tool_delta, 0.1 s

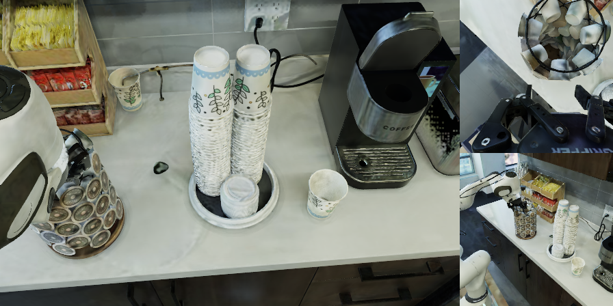R -303 554 332, -25 94 25, 68 -2 74, 74. Camera 850, 0 80 60, 100 1 0

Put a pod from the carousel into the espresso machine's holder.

R491520510499503507499
